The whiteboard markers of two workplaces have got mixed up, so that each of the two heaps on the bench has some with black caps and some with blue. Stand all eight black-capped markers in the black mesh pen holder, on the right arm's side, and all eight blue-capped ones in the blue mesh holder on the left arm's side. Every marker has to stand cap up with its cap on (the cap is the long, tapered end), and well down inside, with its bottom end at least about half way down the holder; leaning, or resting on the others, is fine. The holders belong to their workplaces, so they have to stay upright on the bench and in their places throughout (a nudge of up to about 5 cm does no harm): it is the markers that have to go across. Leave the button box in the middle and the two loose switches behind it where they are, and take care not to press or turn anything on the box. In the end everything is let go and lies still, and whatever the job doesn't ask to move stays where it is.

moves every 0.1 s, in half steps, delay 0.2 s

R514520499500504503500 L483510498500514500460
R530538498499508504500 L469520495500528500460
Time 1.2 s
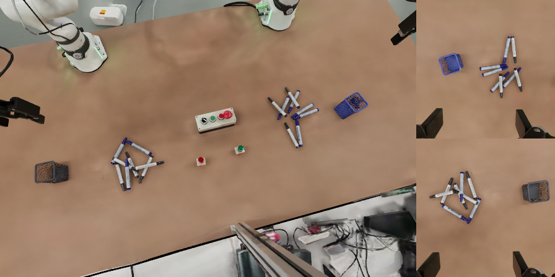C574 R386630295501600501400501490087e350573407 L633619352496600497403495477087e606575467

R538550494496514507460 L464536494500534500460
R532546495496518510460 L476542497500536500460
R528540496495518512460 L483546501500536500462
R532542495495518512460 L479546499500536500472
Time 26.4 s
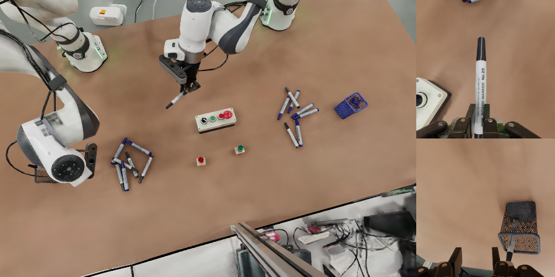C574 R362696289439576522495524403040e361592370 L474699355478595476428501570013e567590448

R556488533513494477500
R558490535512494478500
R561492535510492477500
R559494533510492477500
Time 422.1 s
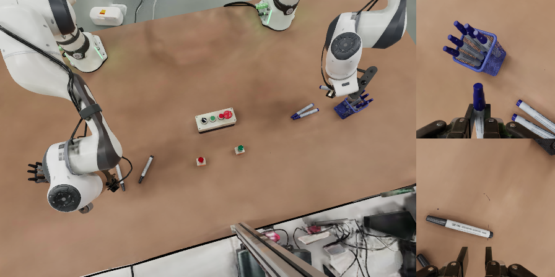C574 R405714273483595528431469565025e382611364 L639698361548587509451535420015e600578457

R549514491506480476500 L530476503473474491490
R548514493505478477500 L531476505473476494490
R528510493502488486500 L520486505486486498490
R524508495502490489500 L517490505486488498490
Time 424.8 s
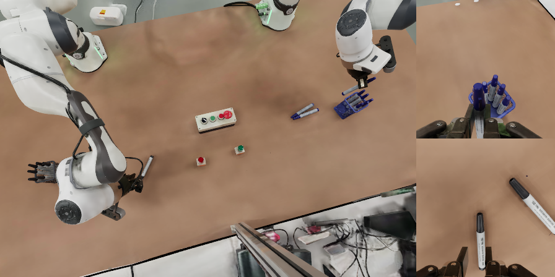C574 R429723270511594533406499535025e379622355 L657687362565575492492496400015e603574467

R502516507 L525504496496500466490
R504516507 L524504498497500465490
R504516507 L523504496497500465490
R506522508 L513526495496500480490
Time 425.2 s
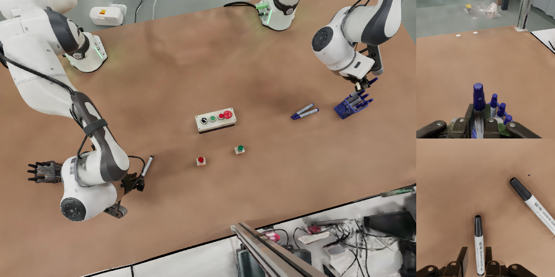C574 R429727272511594533406499535025e380622355 L662688361582556490491495401015e601576461

R505528510 L504550496
R505528510 L504560498
R504520507 L504552496
R506512505 L501544496
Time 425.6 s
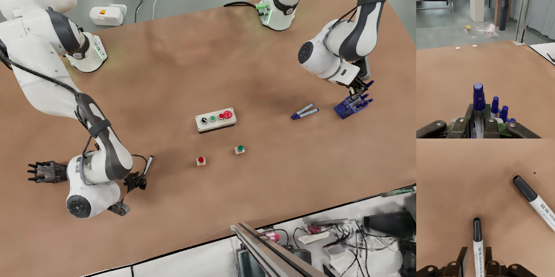C574 R430732273511594533406499535025e381623356 L664695361588546489490495401015e599580453

R504510504 L501534496
R503506503 L503518497
R503508503 L503516497
R503508506 L501516499
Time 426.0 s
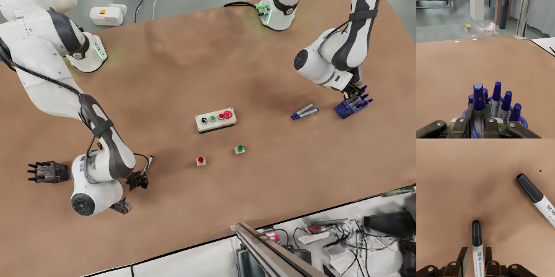C574 R430735274511594533406499535025e381624356 L664703361588546489490495401015e598583447

R503512506 L501522499
R504510504 L501518496
R503508503 L501514496
R503508503 L501514499
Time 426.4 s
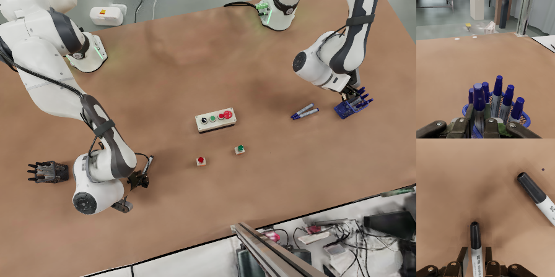C574 R430737275511594533406499535025e382624356 L664706361588546489490495401015e598585445

R503508503500500500475 L501514499501500501514
R504506501500500500475 L503512497501500499510
R504502501500500500478 L503506497500500500510
R501500501500500500486 L501504499
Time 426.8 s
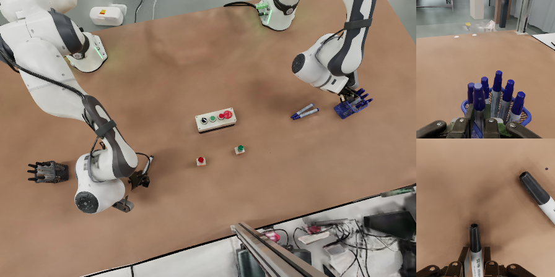C574 R431738275511594533406499534018e382624356 L664709361588546489490495401018e598586443

R500500500500500500486
R500500500500500500486
hold
hold
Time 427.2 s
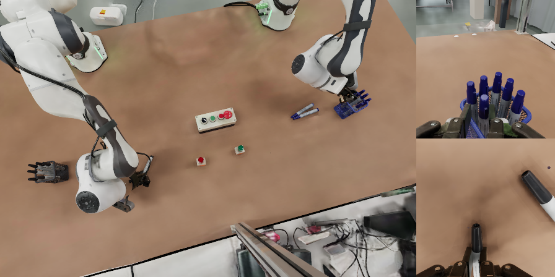C574 R431738276511594533406499534013e382624356 L664709361588546489490495401025e597586443

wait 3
R500468500 L475480504507504501500
R500438500 L451460506513506504500
R482422502 L449464510523510508500
R460434501 L471486511530514509500
R468474503 L495508509519508506500
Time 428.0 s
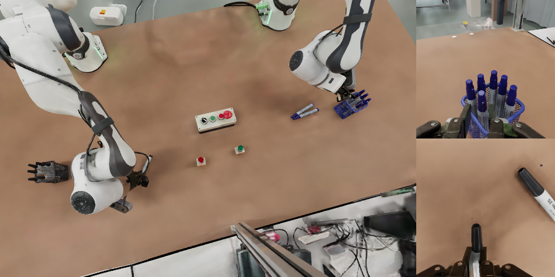C574 R431730275511594532406499535013e381621357 L657705361586549488485502401025e597584446

R468476503 L493506504517508508500
R459466503 L485502502526516510500
R463466501 L489502503519510509500
R463468501502506504490 L495504506517510508500
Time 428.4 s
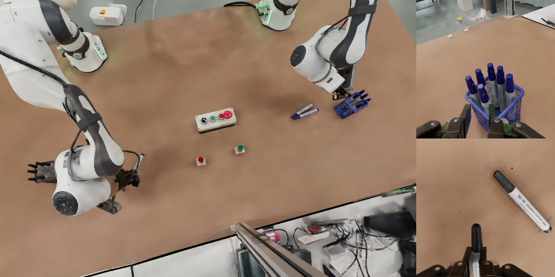C574 R424723275511594532406499535013e378615359 L654705362583555489476518405025e598582450

R462476503500512511490 L487510505524516509500
R456470503499516518490 L485508505529520513475
R462466503499518518490 L490504505529520513475
R468476503498518520490 L488508508529522513478
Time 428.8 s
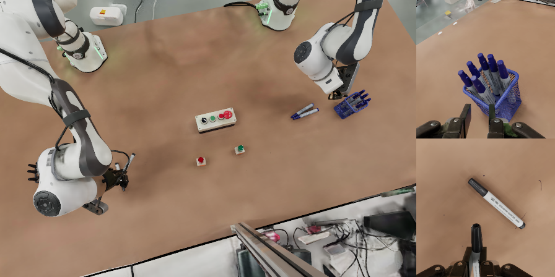C574 R415716274508595532409494541013e376610361 L652706362578562490464531412024e599581452

R468482503498518520490 L485510505527522512487
R465476503498518520490 L485508505524522512500
R466474501496518519490 L487506505526524513500
R466478501496520519490 L487508505525524515500
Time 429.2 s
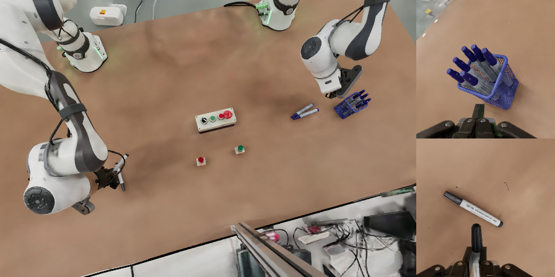C574 R407711274498596530417482553013e377606364 L650708362570570491447544428000e601579454

R465480503496520519490 L487510505525524515500
R463478501496518519490 L487510505523526513500
R463476501494518519490 L486510506523526513500
R465476503494518519490 L487510505522526512500
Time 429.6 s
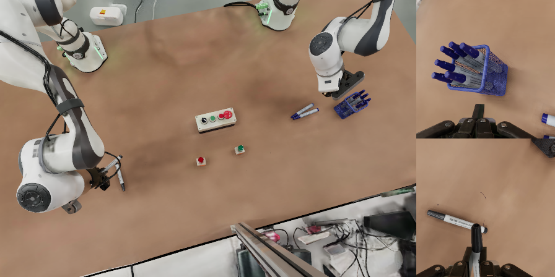C574 R400707273489596528429473566013e377604366 L647709362562578492430550449000e602579456

R465478503494518519490 L487510505522526512500
R465480503494520519490 L486510503520528513500
R465480503494520519490 L486510503519528515500
R465478503492518517490 L487508505519528515500
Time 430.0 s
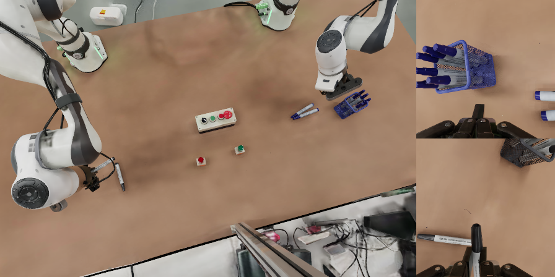C574 R392702273480595525444468576013e378602369 L645712362553584493418550473000e603578457

R463480501492518517490 L486510506519528515500
R462480503491518516490 L486510503517530514500
R463480501489518517490 L489510503516530515500
R465480503489518517490 L487512505516530515500
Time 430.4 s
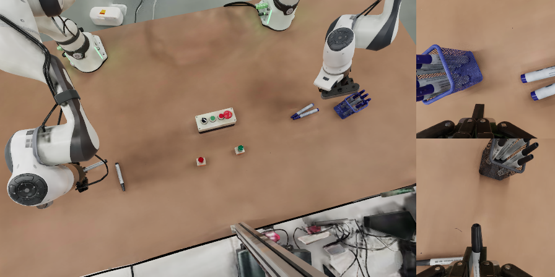C574 R385698273471593523460467585013e379600371 L642714363544590494410544499000e605578458

R465484503489518517490 L487512505515530516500
R460484501489518517490 L486512503513530515500
R460482501488516516490 L486512503513532515500
R463482501488516516490e493484513 L487512502512532514500
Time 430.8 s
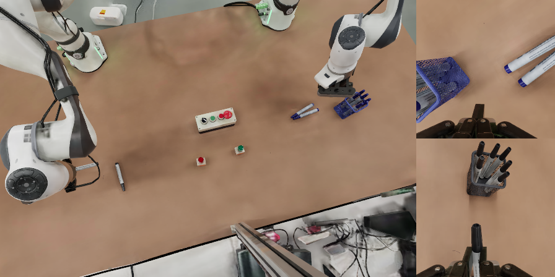C574 R377694273463591520477470593013e380598374 L640716363533594496409533525000e606578458

R463486504486518517490 L487512502510532515500
R460488501485518516490 L487514502509532517500
R462488500486516515490 L487514502509532517500
R462486503486516515490 L487514502509532517500
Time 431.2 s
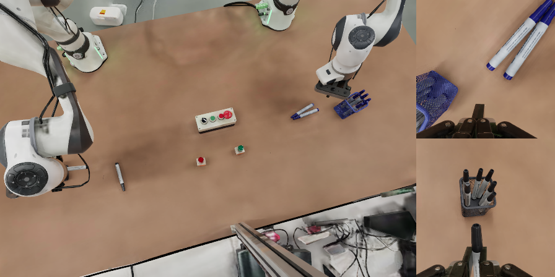C574 R368690272454587517493478597013e379596376 L637718364523597497415521549000e607578457

R461488504485516516490 L487514499508532515500
R477494504490508510490 L493508499505518510500
R480498504492506506490 L493508502503516508500
R476496502490510507490 L490508502505522510500
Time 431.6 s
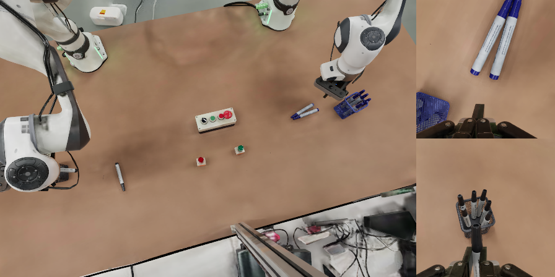C574 R361688272447584514506488599013e380594378 L635720364512599498427510568000e609579457

R470496502490510510490 L492510503503520511500
R486500503495504506490 L497506500502510507500
R493502502496504504490 L494504500502508504500
R487502502493506504490 L493506499503510506500
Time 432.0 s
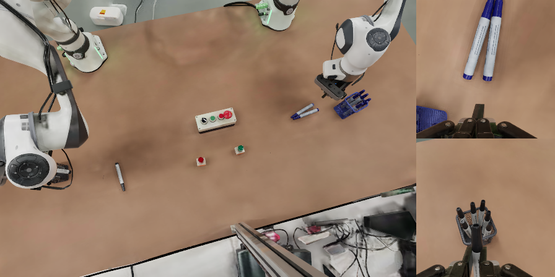C574 R356687273443581512512494599013e380594380 L634721365506600499437505577000e610580456

R482502502495504506490 L494508500502512507500
R486504503495504506490 L497506500502512507500
R486504503495506506490 L496506502502512507500
R487502502494504503490 L494506500500508506500
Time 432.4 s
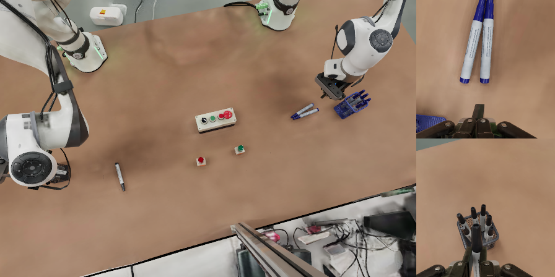C574 R354687273441580511516499599013e381593380 L634722364503600500443502582000e611580455

R493502502 L497504500
hold
L497502500
L497502500
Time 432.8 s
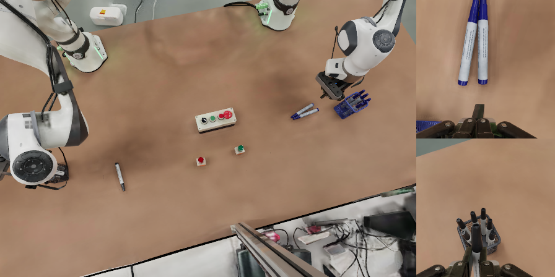C574 R352688273440579510519502598013e381593381 L633722364501600499447501585000e612580455

hold
hold
hold
hold
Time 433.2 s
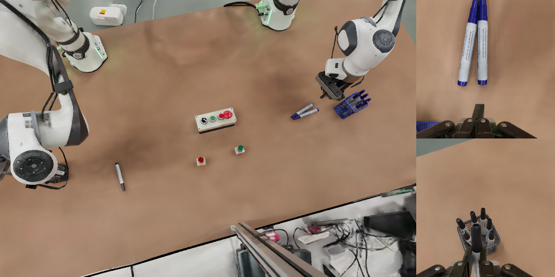C574 R352688273440579510518502598013e381593381 L633722365500600499447501585000e612580455

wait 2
R492502500502500515490 L499520499
R485502502505500530490 L499538499
R485506502507500537490 L499558499
R486504498504500534490 L501562499
R479498499504500534490 L504548498
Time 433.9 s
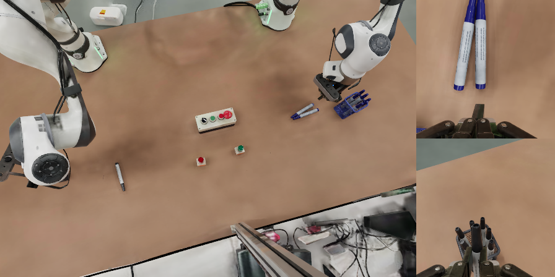C574 R350688274429570512518502598013e385597379 L632728365500600500447500585000e613582452

R480500501505500532490 L504534498
R483502501507500534490 L504514498
R484502499505500532490 L501506499
R483500498504500534490 L491502492
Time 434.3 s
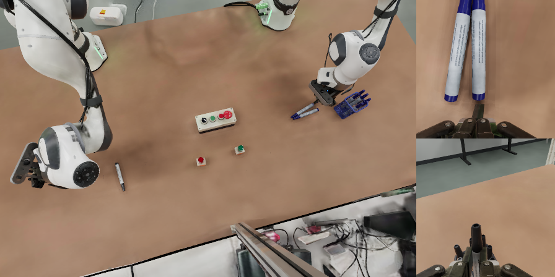C574 R345688275414550514517502598013e393606376 L633737365500600500447500585000e615586446

R484500499504500534490 L483500486
R490526499504500520490 L477500484
R499552499 L477500487
R500564497 L483500489
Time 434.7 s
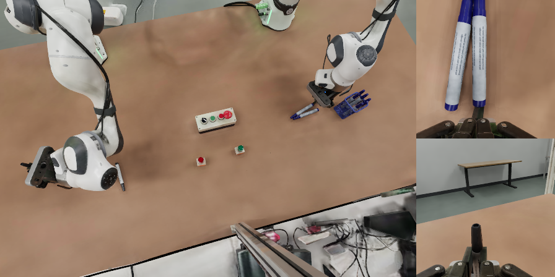C574 R342689275405528515516503599013e399617374 L630738363500600499447501585000e615587445

R498560496 L485500489
R501554496 L488500492
R503534497 L493500496
R501526499 L493500496
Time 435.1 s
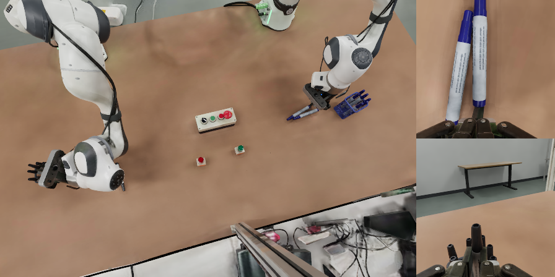C574 R342701275405527515516503599013e401623371 L626738360500600499447501585000e613588443

R501526499 L491498495
R499530499 L488500492
R500524497 L491500495
R500516497 L497500497
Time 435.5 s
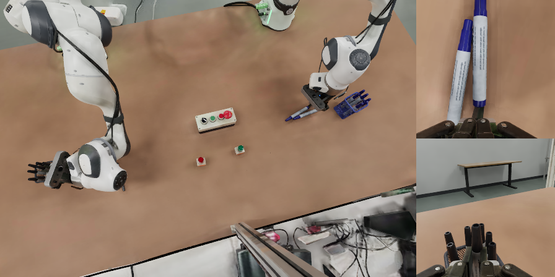C574 R342706275405527515516503599013e401626370 L624738359500600499447501585000e613588443

R500510497500500497514 L496500496
R500510497499500499511 L490498493
R501510499500500500511 L487500493
R500510500 L490500493
